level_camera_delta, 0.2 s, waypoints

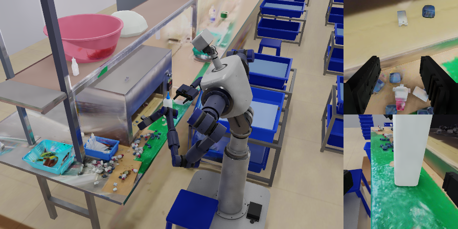R 57 1253 2021, -61 23 -76, -78 -1 63, 82. L -198 1266 1713, -53 73 43, 64 0 77, 34. Base. Camera 1354, 0 56 83, 100 0 0

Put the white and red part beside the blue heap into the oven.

R500500500500500500500 L513517488498521498501 B500500500
